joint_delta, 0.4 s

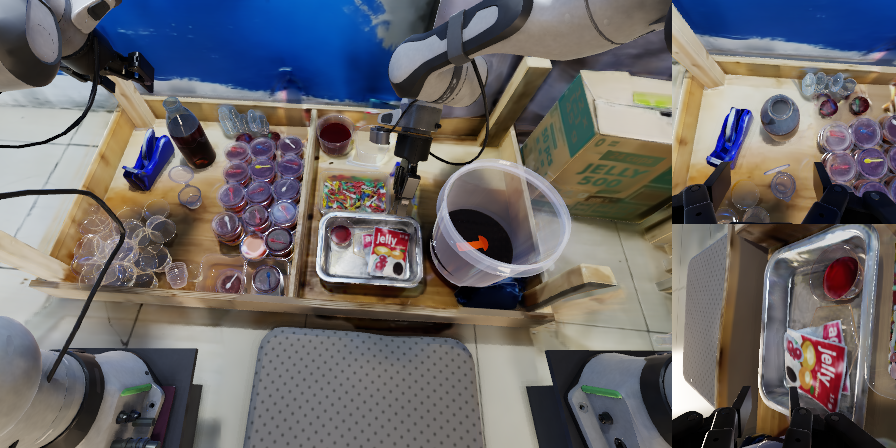R joints 13 56 16 -93 14 108 -71, 389 -96 142, -72 15 -68, 69 2 -72, 35. L joints 9 2 -6 -147 -4 171 6, 545 452 347, 38 0 -93, 0 -100 0, 71. Camera 7 51 830, 45 0 -90, 0 -100 0

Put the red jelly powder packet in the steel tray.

R490426511491520426534501 L500500500500500500500501
